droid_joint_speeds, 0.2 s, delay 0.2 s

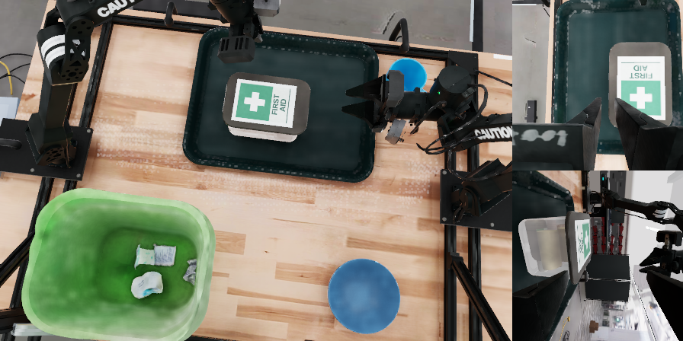R joints -48 85 13 63 -49 -96, 151 -160 162, -1 99 -10, 0 10 99, 76. L joints 33 120 130 -77 11 32, 225 41 250, 5 -41 -91, -100 2 -6, 12. Camera -222 -1 953, 25 2 -97, 12 -99 1

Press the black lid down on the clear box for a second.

[0.00, 0.00, 0.00, -0.02, -0.01, 0.00, 0.00, -0.03, 0.04, 0.00, 0.00, -0.03, -0.03, 0.85]
